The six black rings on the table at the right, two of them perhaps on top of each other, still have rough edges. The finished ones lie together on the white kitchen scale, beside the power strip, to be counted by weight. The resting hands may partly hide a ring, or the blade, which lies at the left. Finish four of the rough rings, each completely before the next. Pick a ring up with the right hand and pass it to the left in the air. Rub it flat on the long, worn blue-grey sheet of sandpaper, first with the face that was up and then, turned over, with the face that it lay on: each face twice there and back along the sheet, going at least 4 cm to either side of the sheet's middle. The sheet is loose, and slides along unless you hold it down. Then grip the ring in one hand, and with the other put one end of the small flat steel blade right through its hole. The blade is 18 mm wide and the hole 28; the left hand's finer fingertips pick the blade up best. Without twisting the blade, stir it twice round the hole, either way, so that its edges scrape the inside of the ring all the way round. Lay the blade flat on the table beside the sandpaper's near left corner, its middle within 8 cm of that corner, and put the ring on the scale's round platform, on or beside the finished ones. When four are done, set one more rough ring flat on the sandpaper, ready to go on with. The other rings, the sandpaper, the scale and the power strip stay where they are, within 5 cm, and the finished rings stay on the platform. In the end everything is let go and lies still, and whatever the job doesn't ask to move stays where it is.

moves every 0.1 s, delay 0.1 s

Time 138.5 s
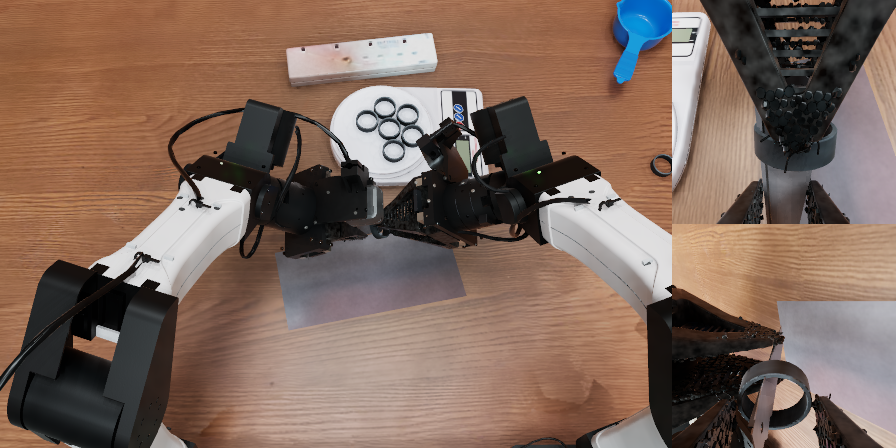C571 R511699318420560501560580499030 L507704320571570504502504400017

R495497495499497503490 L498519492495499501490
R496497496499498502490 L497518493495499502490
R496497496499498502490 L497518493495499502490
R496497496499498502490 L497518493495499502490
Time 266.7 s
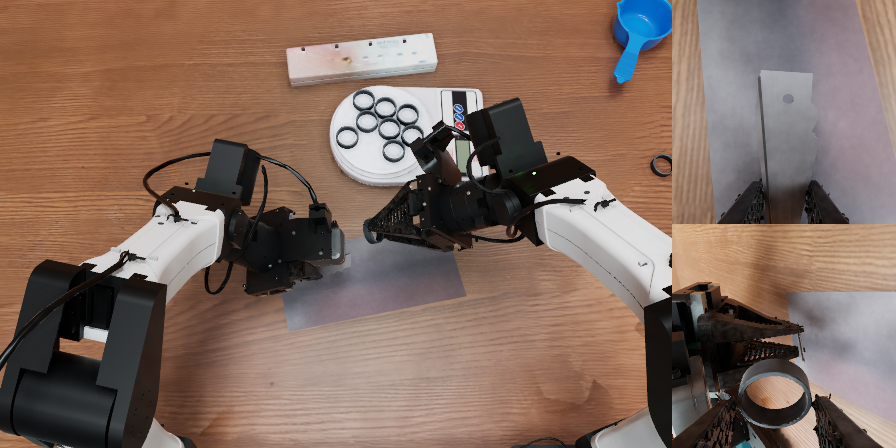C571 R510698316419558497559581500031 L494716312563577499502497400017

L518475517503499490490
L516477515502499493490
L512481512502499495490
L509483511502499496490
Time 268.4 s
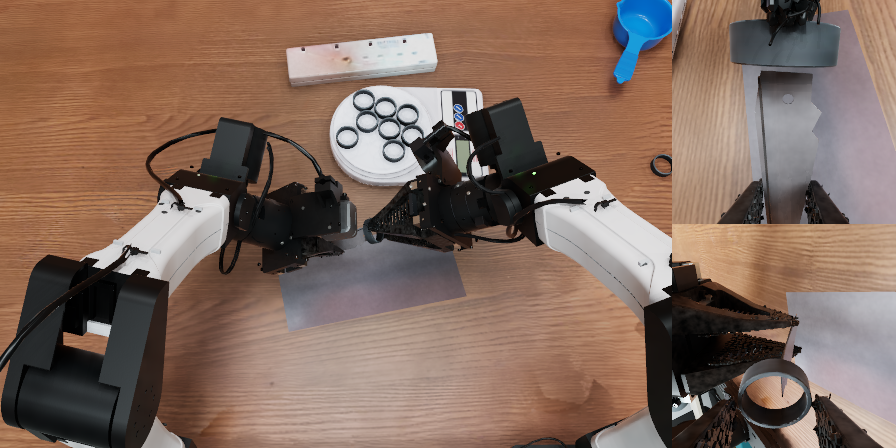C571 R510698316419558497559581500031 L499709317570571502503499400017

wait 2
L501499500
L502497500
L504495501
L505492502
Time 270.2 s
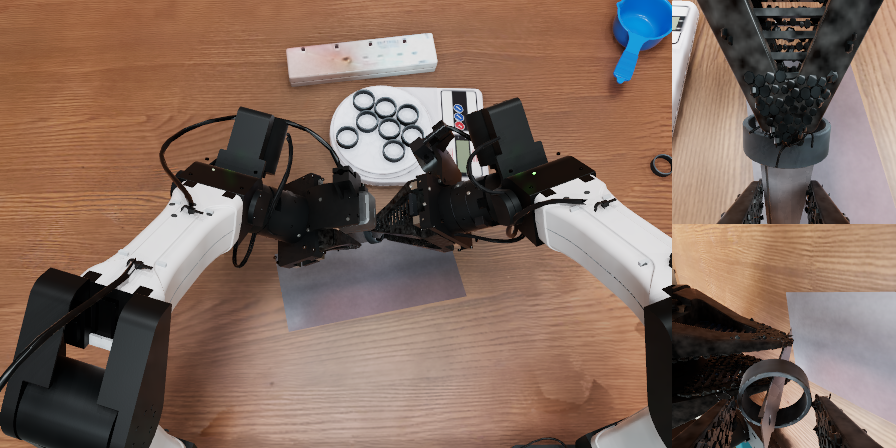C571 R510698316419558497559581500031 L505704317571571502503500400017

hold
hold
hold
hold
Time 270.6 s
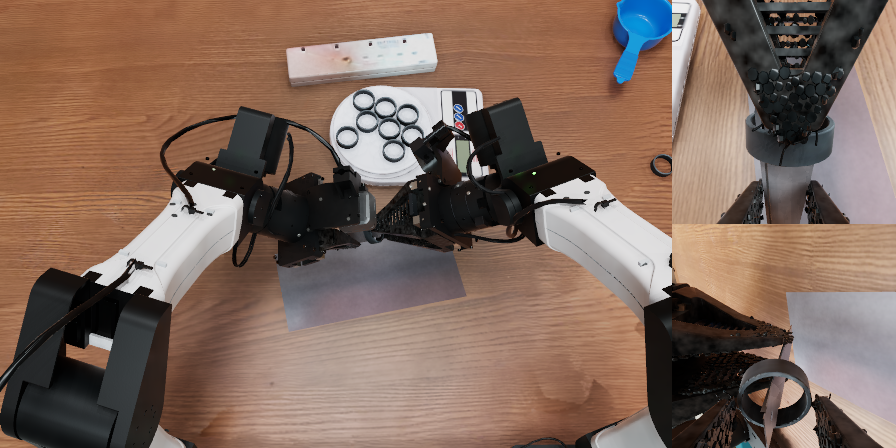C571 R510698316419558497559581500031 L505704317570571502503500400017

L500501492
L499501484
L495496487
L490492493
L490491501
R502502502 L491489508
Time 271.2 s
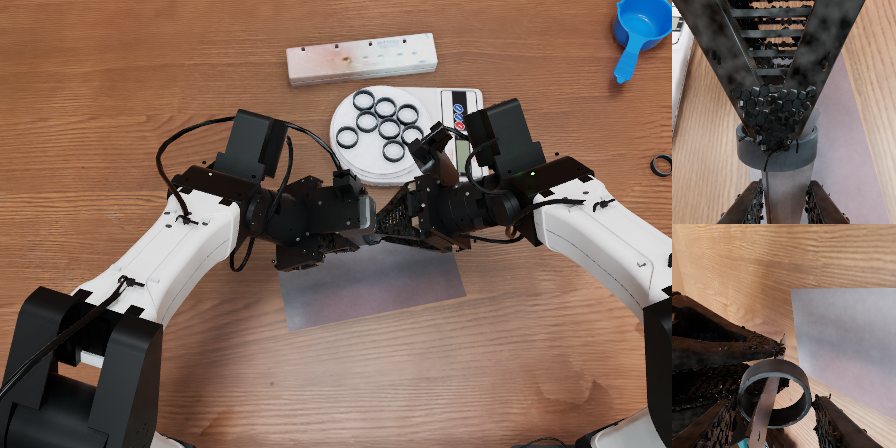C571 R509698315418557496557582500031 L504701315569572502504499400017

R504503503 L495492515502501498490
R504504503 L499498518502501497490
R505507501500502497490 L504508516
R505507499499502498490 L506514514
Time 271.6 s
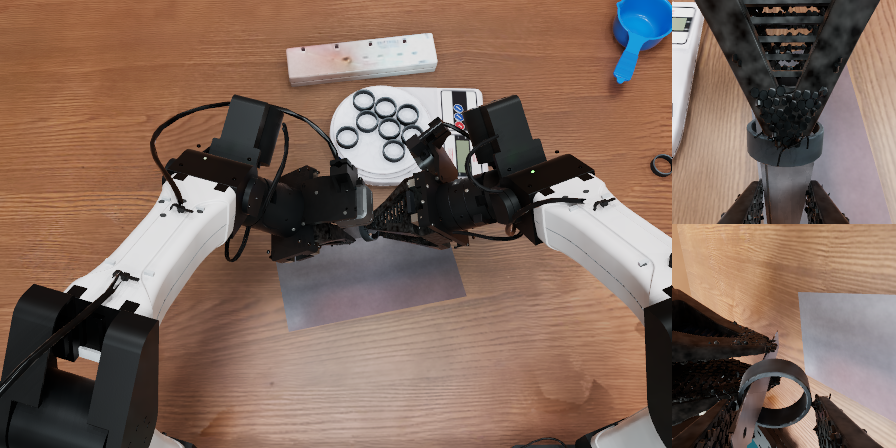C571 R508697317418557497557582502031 L503699317569573501503499400017

R503505496 L508519510
R501503493497499500490 L510523504
R498502490496498502490 L508527495
R496500489496497502490 L505530486495498501490
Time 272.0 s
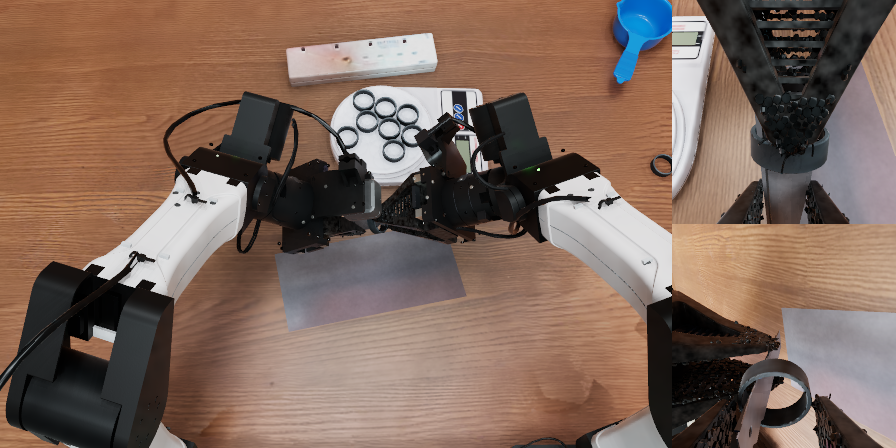C571 R511699319420560502560580501031 L507702321571570504501505400017

R496499490497497503490 L500528480494498502490
R494495494499497504490 L497523478494498503490
R494494497500498503490 L492514479494498503490
R495494499501498503490 L489504481496498502490
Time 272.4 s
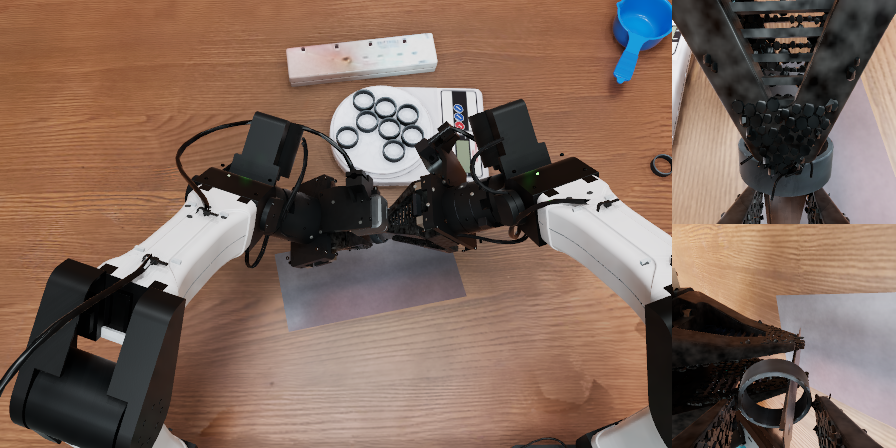C571 R511700316420560498560580498031 L508706317571570503502502400017

R496494502 L487496485497499502490
R499496504 L485491488497500501490
R501499506 L486488496
R504501509503503497490 L487485505
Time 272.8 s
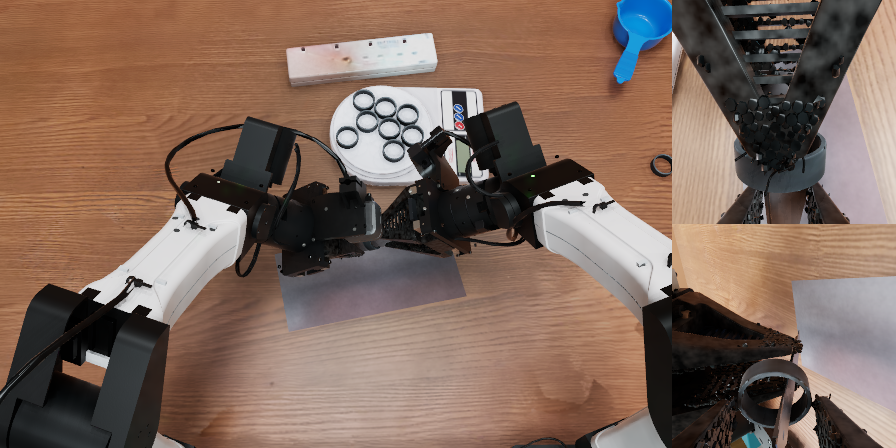C571 R509698314417556494556583499031 L505703314569573502504499400017

R504501508503502497490 L491485514502501497490
R504502508502502497490 L494488518503501497490
R504502506502502497490 L499496518502501497490
R505505503500502497490 L502503518501501497490
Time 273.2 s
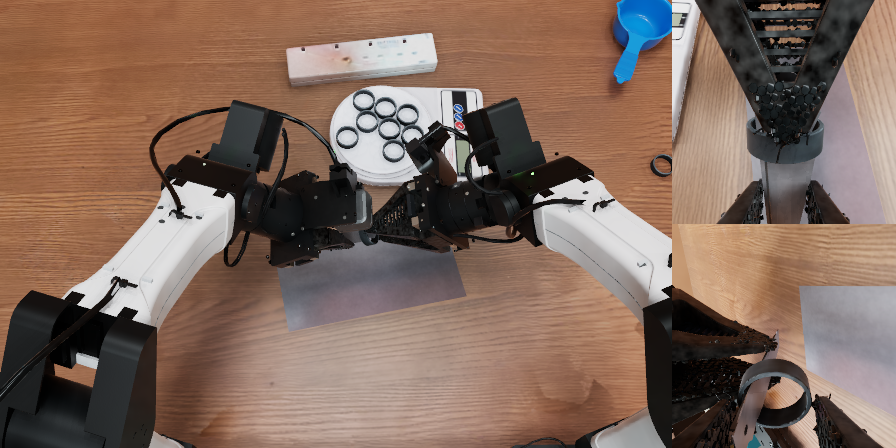C571 R508697316417555496555583502031 L503699317568574502503499400017

R505507500499502497490 L506511515500501497490
R503505498 L508516513500500497490
R501503496 L510521508
R498501493497499501490 L510525501
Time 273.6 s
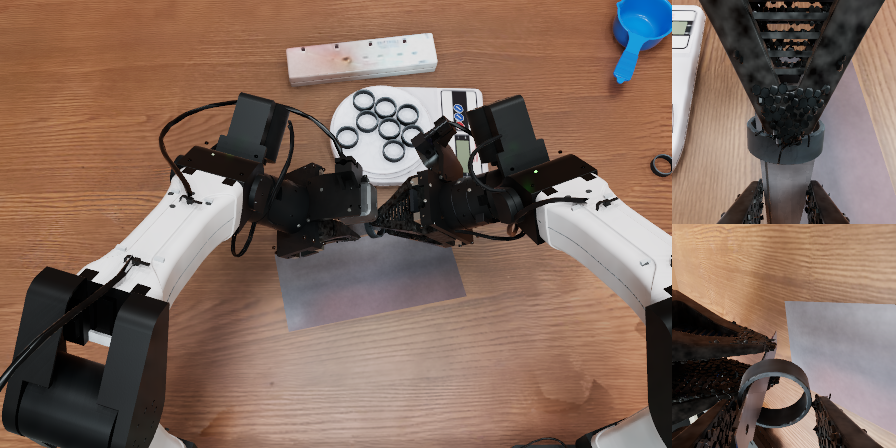C571 R511699319420560501560580501031 L506702320570572502501502400017

R496499491497498503490 L507526491497498500490
R495498491497497503490 L503528483495498501490
R494496492497497504490 L498523478494498501490
R494495495499498504490 L494517477494498502490
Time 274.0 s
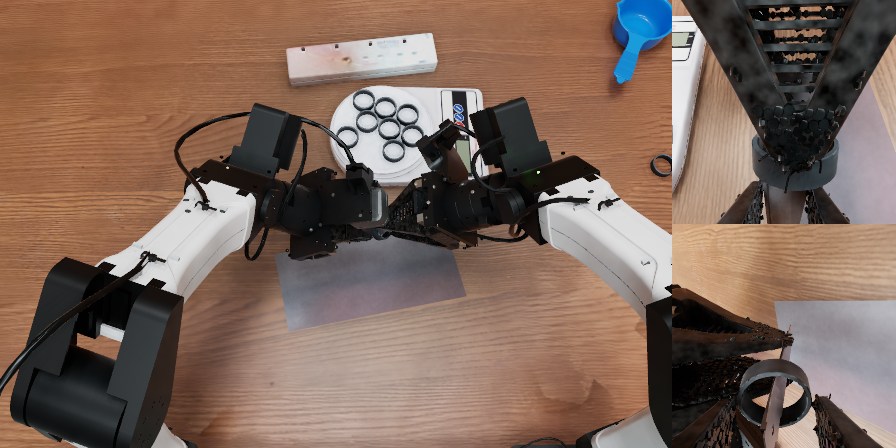C571 R512700317421561499561579499031 L508706318571570503501503400017

R494494498500498503490 L490506480496498502490
R496495501 L488499483497499502490
R498496504 L486493488497500501490
R500498506 L485489493
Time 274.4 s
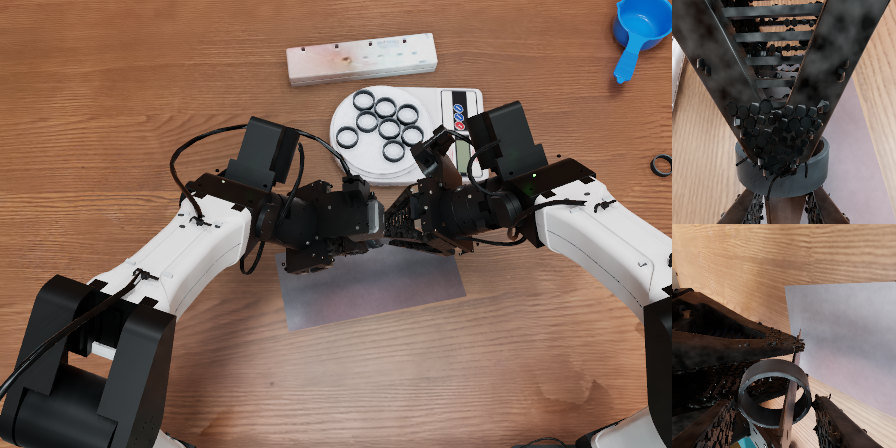C571 R509698314418557495557582499031 L506704315570572503503501400017

R503500508503502498490 L486487502
R504501509503503498490 L489484511
R504501508502503497490 L494487516503501497490
R504503506502502497490 L497492518502501497490
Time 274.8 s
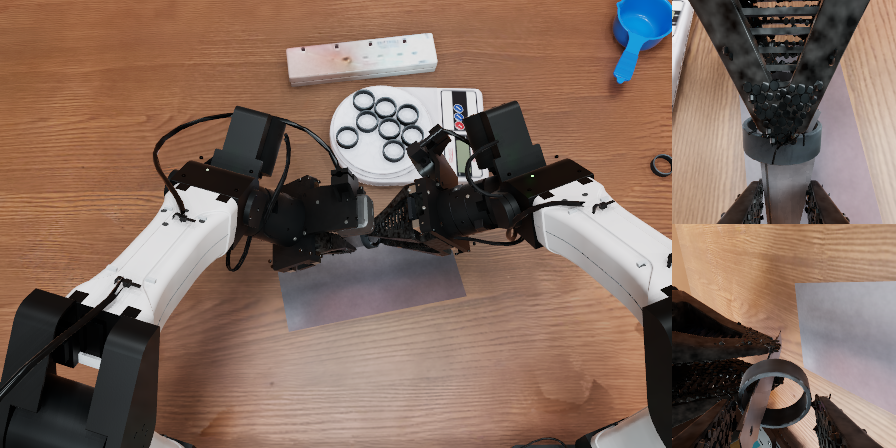C571 R508697315417555495555583501030 L503700316568573502504499400017

R505505504501502496490 L501502517501501497490
R505507501499502496490 L504509517500501497490
R504506500499501497490 L506513514501500497490
R502504498 L507515511
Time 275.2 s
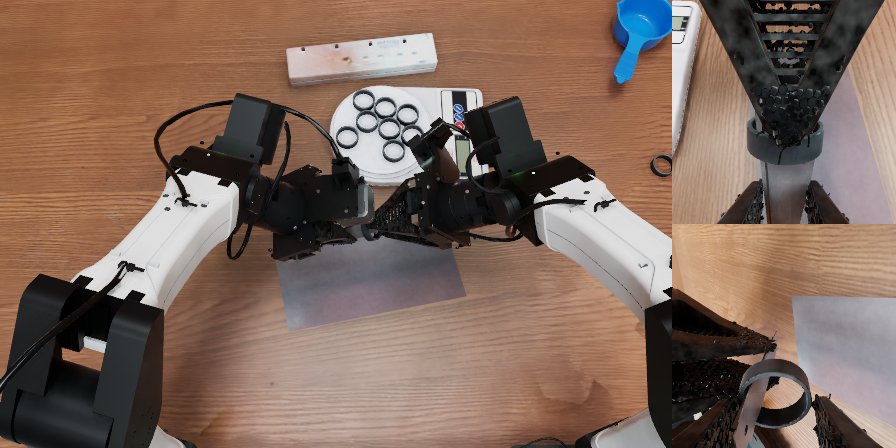C571 R509698317419558499558581502030 L504700318569572500502498400017

R499501496 L506516507
R497500494498498502490 L503515503
R496499492498497503490 L501517499497498500490
R496499492498497503490 L500519497496498500490
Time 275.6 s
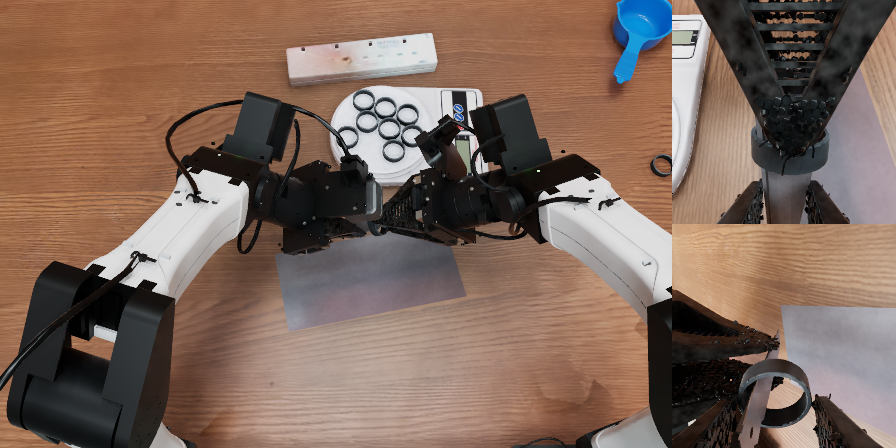C571 R511699319420560501560580501031 L507702320570571502501503400017

R496499493498498503490 L500521495496498501490
R496499494498498503490 L500522493495498501490
R496500493498498502490 L499524492495498501490
R496499494498498502490 L498523493495498502490
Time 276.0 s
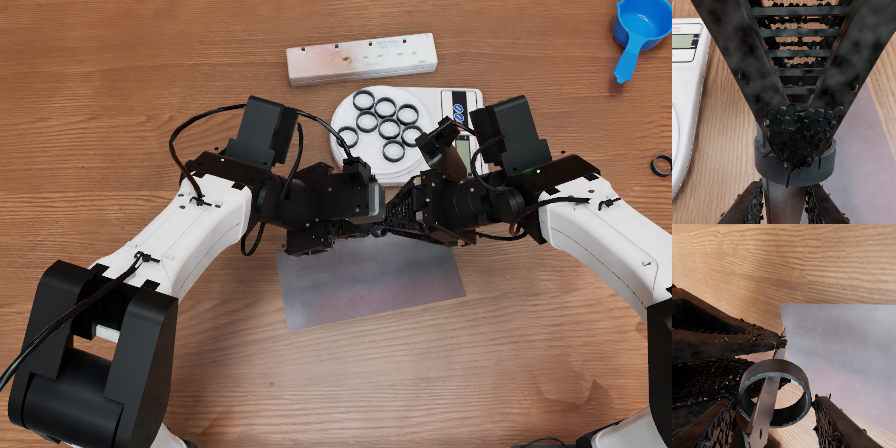C571 R511699318420560501560580500030 L508703320571570503501504400017

R496499494498498502490 L497522493495498502490
R496498496 L496520495495498502490
R496497497 L496520495496498502490
R496497497 L496519496496498503490
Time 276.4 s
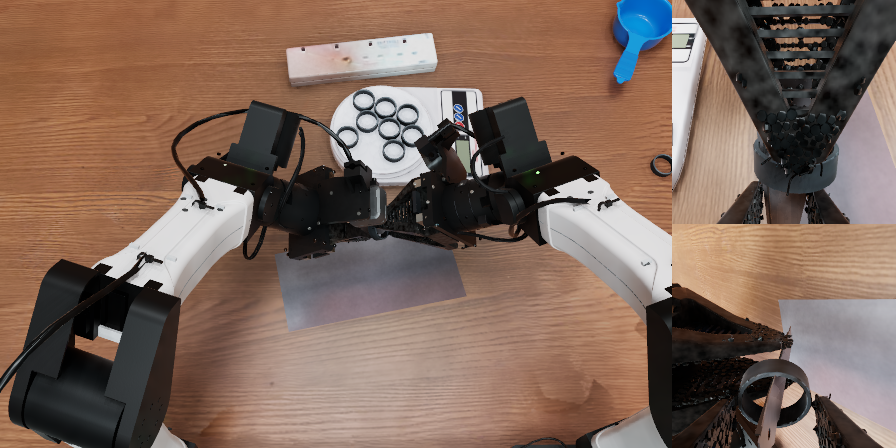C571 R511699317420560500560580499031 L508703320572570503501503400017

R496497497 L496519496496498503490
R497496498 L496519496496498503490
R497496498 L496518496496498503490
R497496498 L496519496496498503490
R496496498 L495517492496498503490
R496496498 L494516488496498503490
R496496498 L488513489497499503490
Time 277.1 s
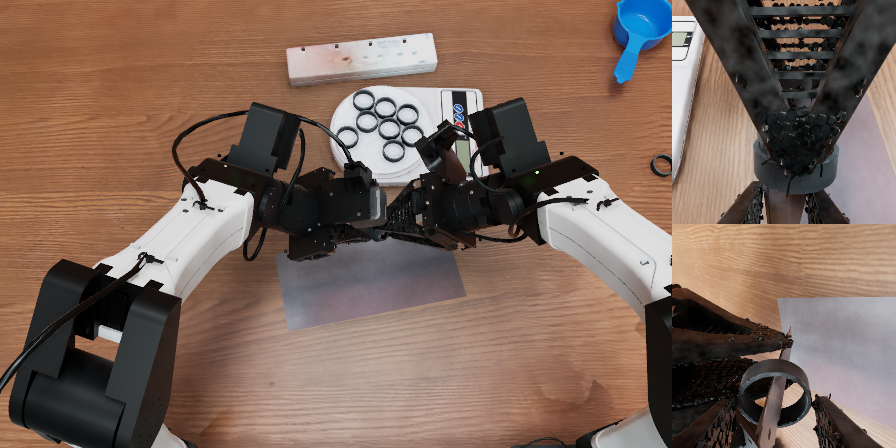C571 R511700317420560499560580499031 L508704319572570503502502400017

R497495500 L483508492498499502490
R499496502 L479512495
R501497504 L475518497
R503499506503502499490 L471525498499498503490
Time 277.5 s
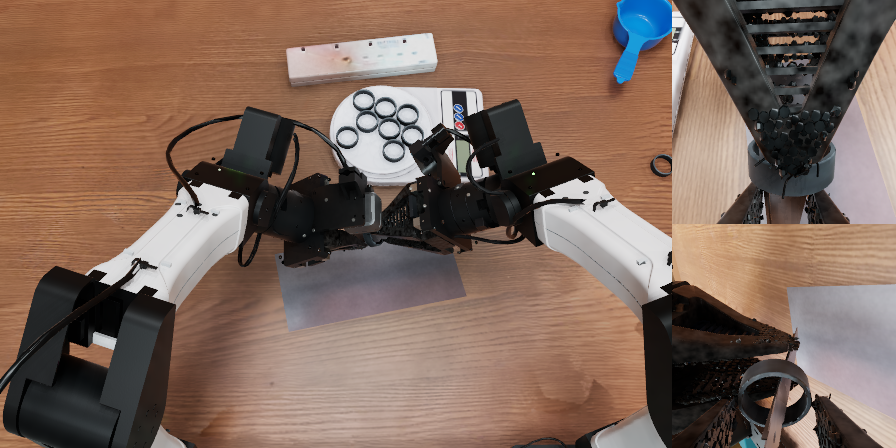C571 R509698315418557496557582499031 L506703317573569501501500400017

R504500506503502498490 L468531498499498504490
R504502506502502497490 L469532491497498508490
R506503506502503496490 L469532484495499511490
R506504508503503496490 L467529473493498517490
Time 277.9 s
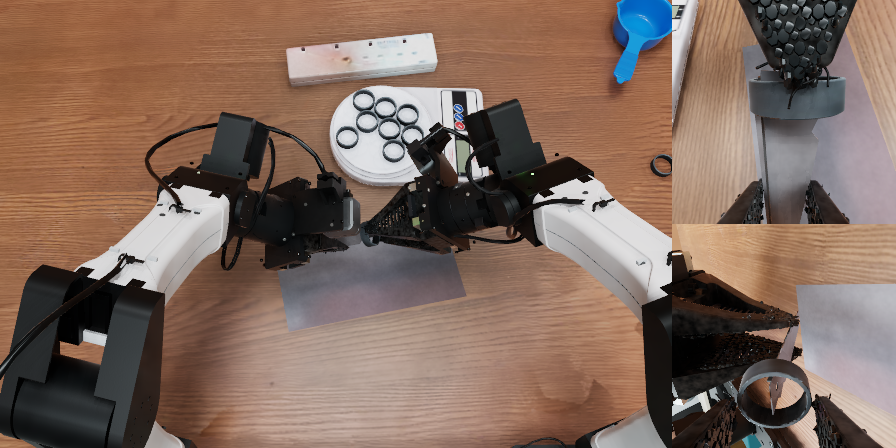C571 R508698315417555495556583500031 L500707317571570502502502400017

R505504509503503495490 L467525464493499521490
R505505515506502491490 L466518457495500525490
R505505523509501486490 L465514456497501528490
R503505537514498479490 L464515452498501531490
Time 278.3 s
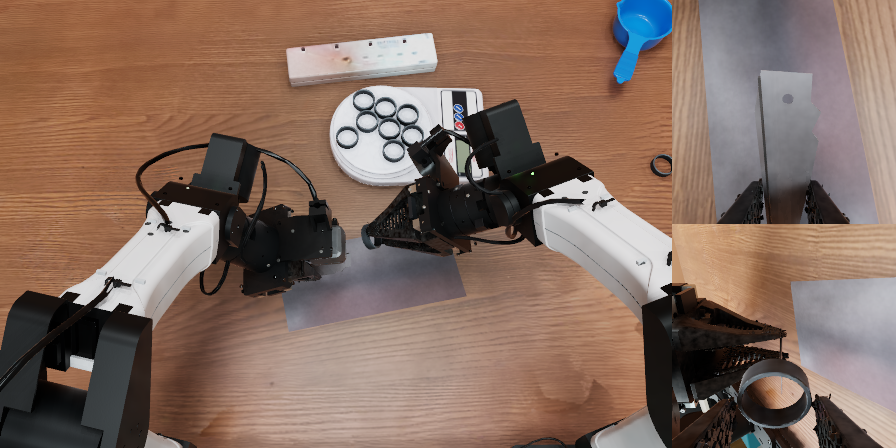C571 R509698315420559494559581500031 L490711305552585498503495400017

R503509548518495473490 L462518450498501532490
R504515554521493468490 L461518451499499532490
R507517556522490465490 L460517454500499532490
R509517557522488463490 L463517460501498529490
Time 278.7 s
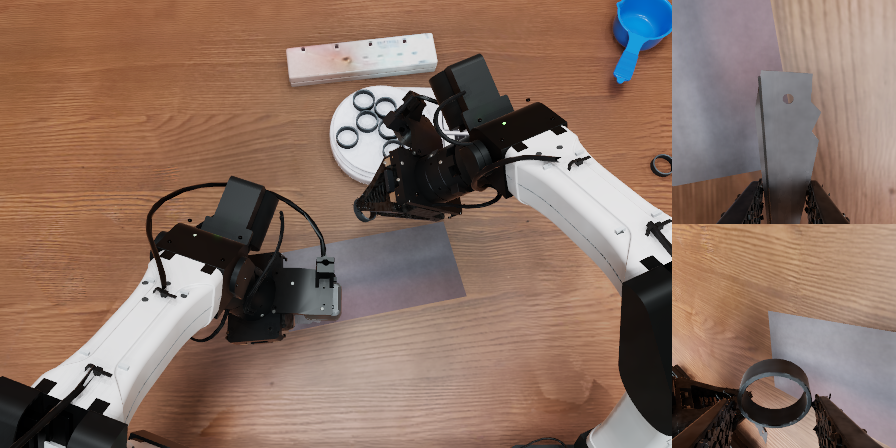C571 R507698326437578495577563515031 L481712290525597497501497400017

R511517559523487463490 L466517466502498526490
R513517558522485463490 L472520475502497520490
R515516557520484462490 L476523480501497515490
R515515553518484465490 L481525486499497511490
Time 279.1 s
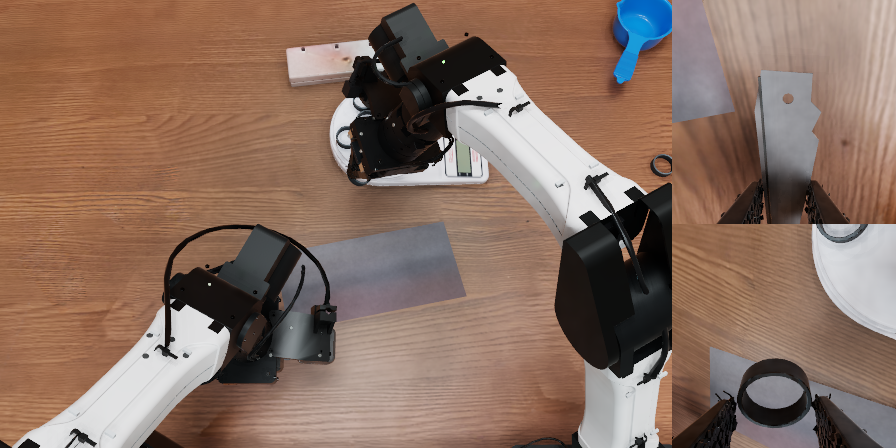C571 R506700339466594499587532537031 L475716282506600501501501400017

R515515549517485469490 L486525491499498508490
R516519537514490476490 L489524492498498506490
R515522528511494483490 L489525489496499505490
R515518519507498488490 L489520488495499505490
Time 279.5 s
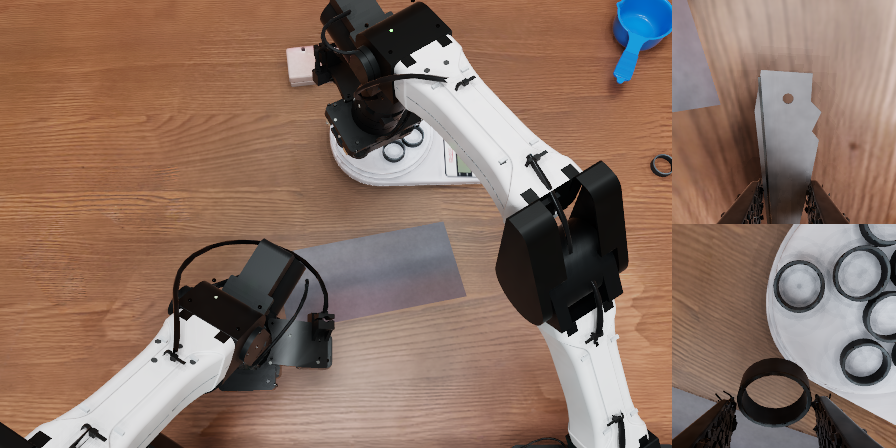C571 R507704347486599506585509552031 L474720282503600504502504400017

R512512516506500491490 L490515488495499505490
R511509514505501492490 L490512489496499504490
R510509513504501493490 L491512490496499504490
R509508512504501494490 L491512489496500504490
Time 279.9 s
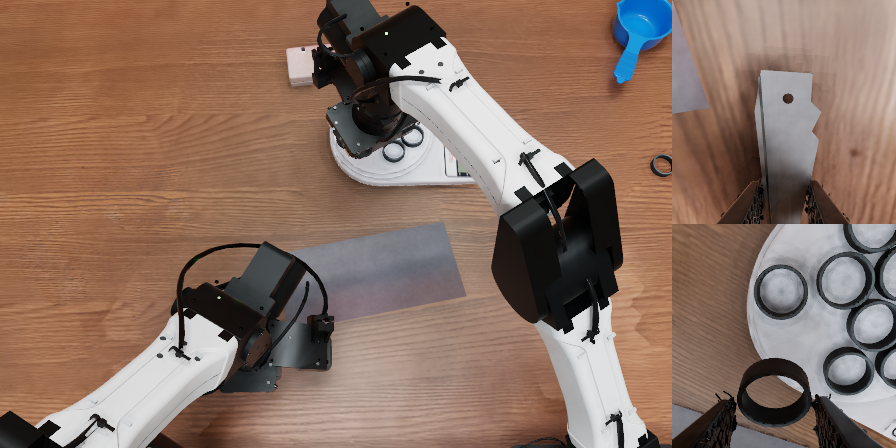C571 R508705349488599507585506553031 L474721282503600503502503400017

R508508512504501494490 L491512490496500504490
R507506510503501495490 L492509491497500503490
R505503508502501497490 L495505496
R504500505 L498502498
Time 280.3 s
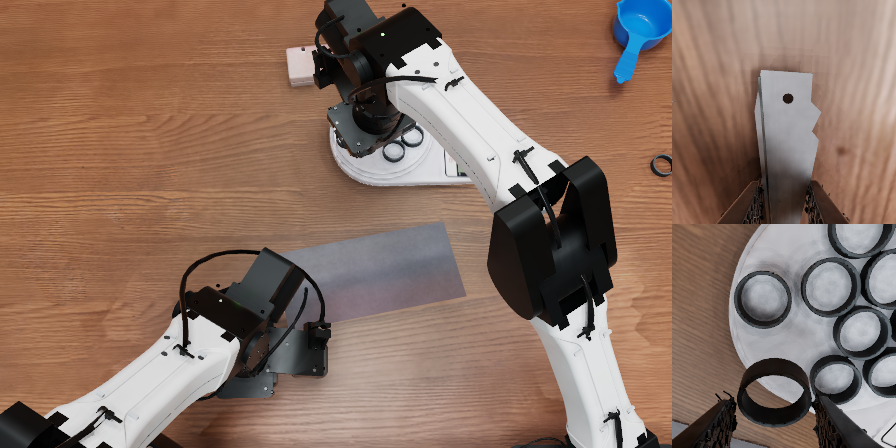C571 R509708351493599510585501553031 L472724279500600500502500400017

R503499503
hold
hold
hold
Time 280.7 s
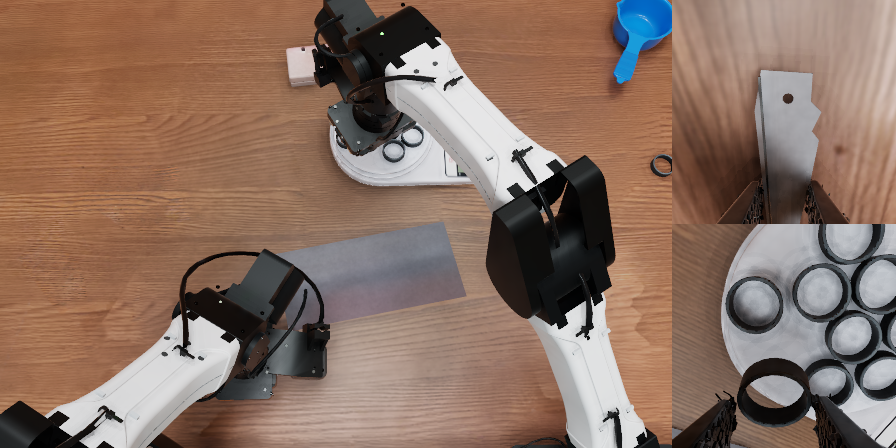C571 R509708351494599511585500553031 L472724279499600500502500400017

hold
hold
R500507499 L500500500500500500534
R501514499 L500500500500500500534
R502521497 L500500500500500500524
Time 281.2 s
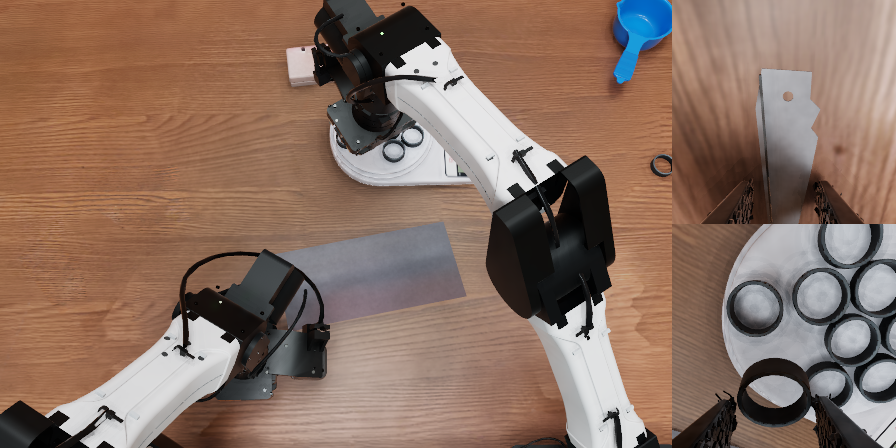C571 R509708352493599512585500553031 L472724279499600500502500400038

R505527492497501498490
R505520492497501498490 L500494500
R505513493497501499490 L500488500
R504509494 L500479502499500494500
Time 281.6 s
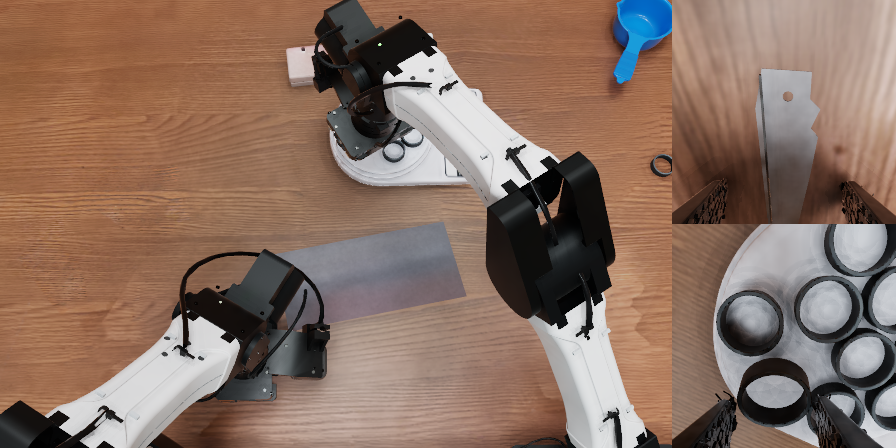C571 R509712353492599512585500553031 L471724278499600499502499400050

R504508494 L502470507500500487500
R504508494 L505467512502500477500
R504507494 L507467512503502470500
R503505495 L508471509505504470500
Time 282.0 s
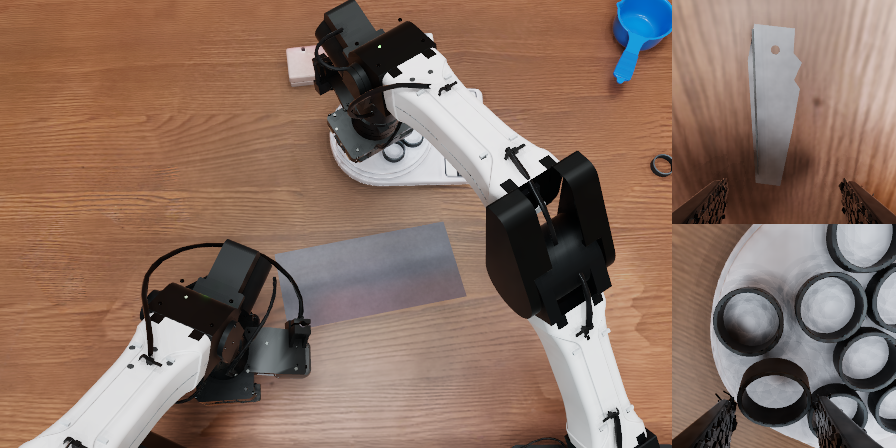C571 R509714352493599512585500553031 L468718277508600495507494400050

R502501498 L511473509508506472500
R501499499 L512477509509506478500
L511481507508506483500
R500498500 L510485506506505488500
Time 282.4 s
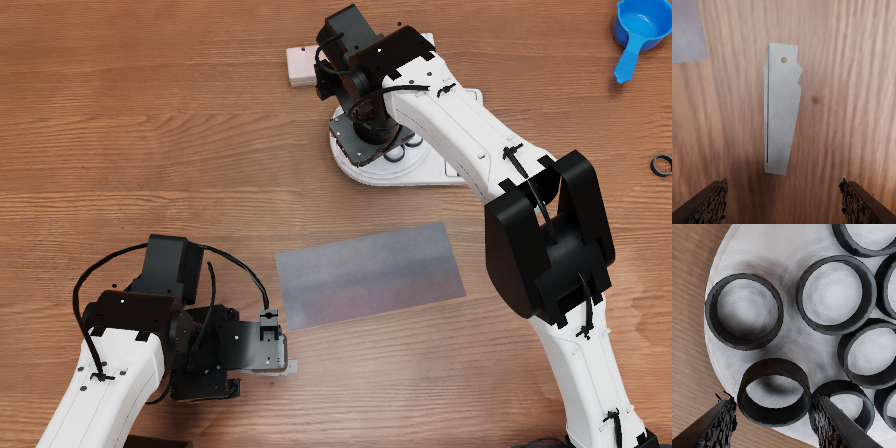C571 R510715351494599510585500553031 L468713278532595498506496400050

R500498500 L508488505505503492500
R500498500 L506490505504502494500
R500498500 L505491505503501495500
R500497500 L504491504503501496500
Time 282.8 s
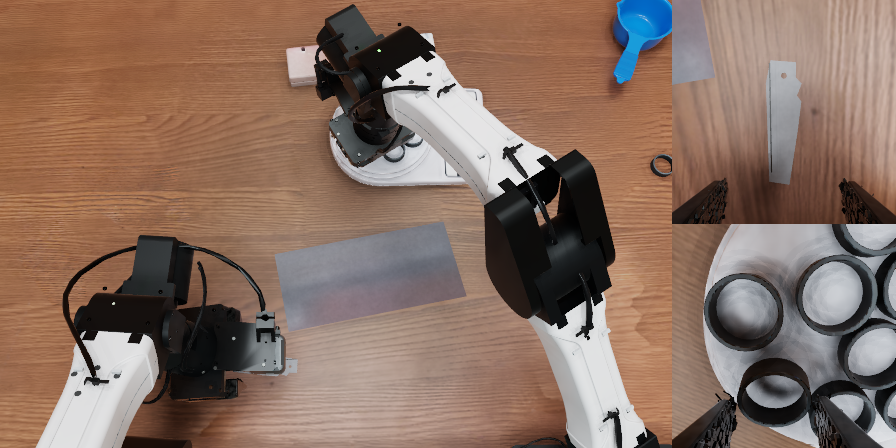C571 R510715351494599510585500553031 L469712278535593499503498400050

R500497500 L504492504503500497500
R500498500 L502493506503500498500
R500498500 L501495505
R500498500 L500497503
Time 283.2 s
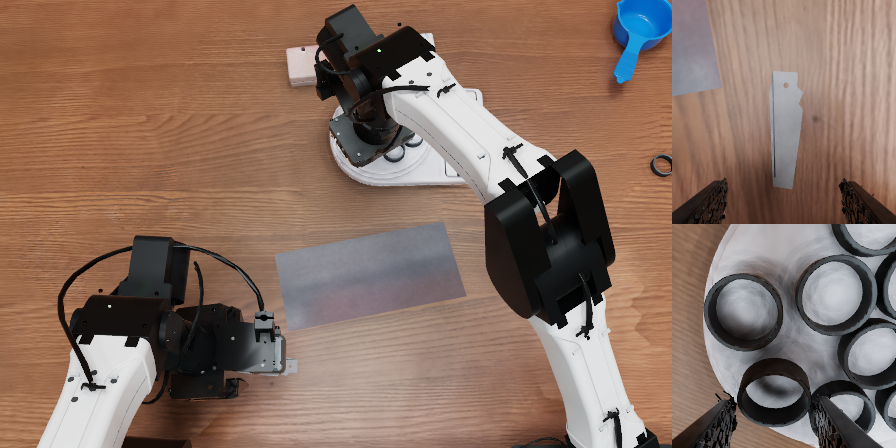C571 R510715351494599510585500553031 L470710279538592501502500400050

R500498500
R500498500
R500498500
R500498500
R500498500
R500498500
hold
R500498501
R500498501
hold
hold
R500498501
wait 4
R500498501501500500514
R500498501501500500513
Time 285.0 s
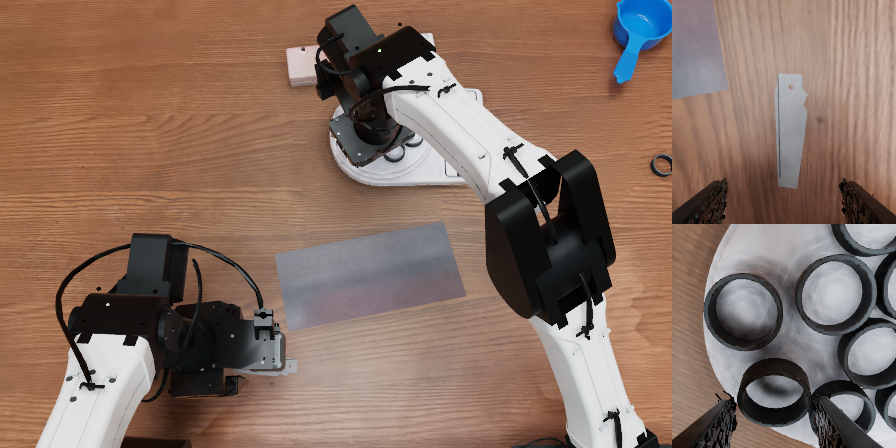C571 R510715351494599510585500552031 L470710280539592501502501400050

R500499500501500500511
hold
hold
hold
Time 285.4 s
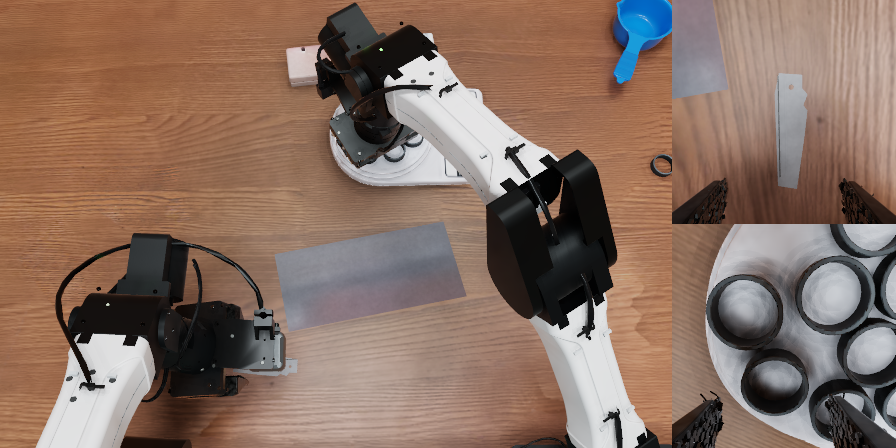C571 R510715351493599510585501552042 L470710280539592501502501400050

R499493501502500500500
R498485502503500501500
R497474503505500503500
R497465504507500504500
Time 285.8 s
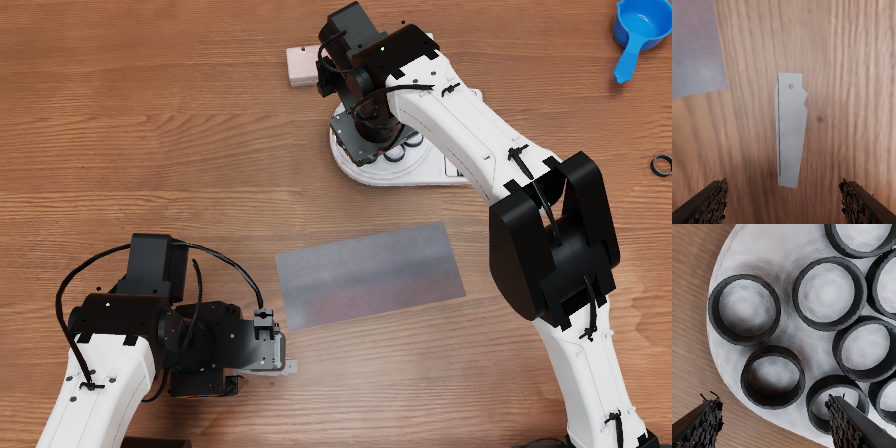C571 R510713351492599512585500552042 L470710280539592501502501400050

R515472499505502502500
R534484494503504500500
R557501488499507497500
R570510486497509495500
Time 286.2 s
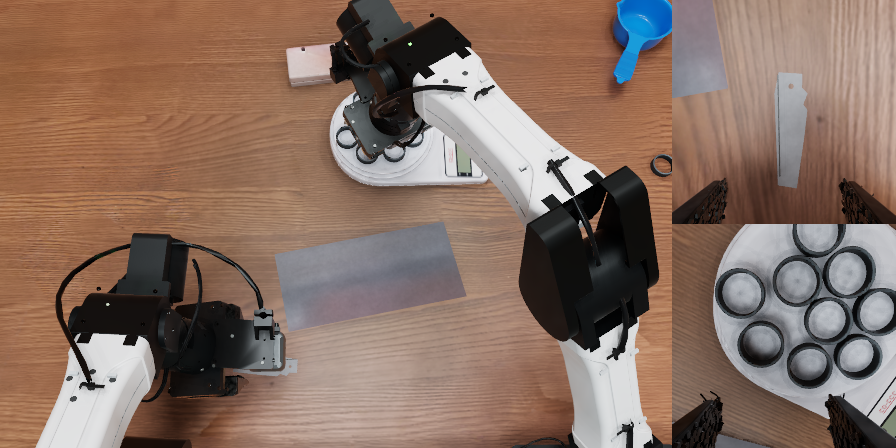C571 R516703350490598518587500549042 L470710280538592501502501400050

R575512483496509495500
R574511483496508496500
R573510483496507496500
R572510484496506497500
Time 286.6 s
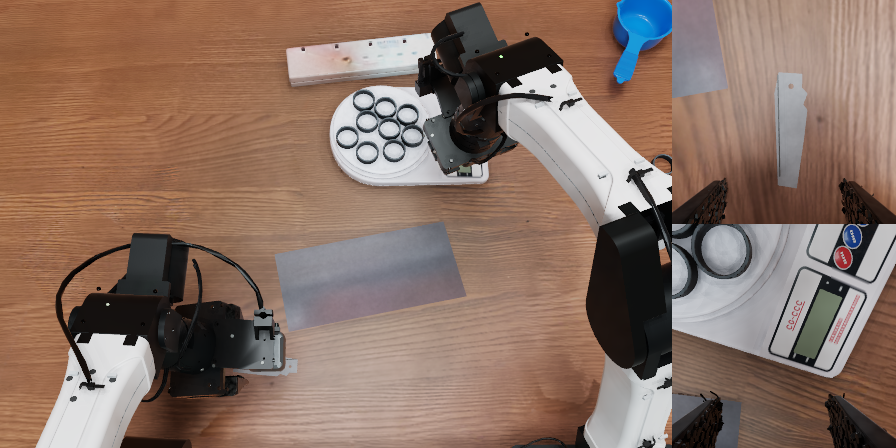C571 R542706344496599514593498536042 L470710280538592501502501400050

R572511483496506497505
R572512482495505498505
R571512482495505498500
R570512482495504499500
